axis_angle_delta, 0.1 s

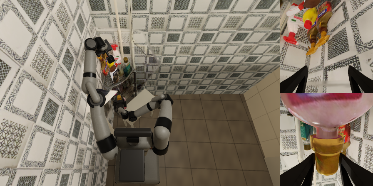R 384 145 134, 95 18 -26, -18 98 1, 36. L 552 228 490, 40 30 -86, -63 78 -2, 59. Camera -158 -35 1229, 47 0 -88, 0 -100 0

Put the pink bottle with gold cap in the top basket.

right position: 2.9 -0.5 2.7; rotation: 0.02 -0.03 1.00 3.1; gripper: 0.0
left position: 0.0 0.0 0.0; rotation: -0.38 -0.28 -0.88 0.1; gripper: 6.0
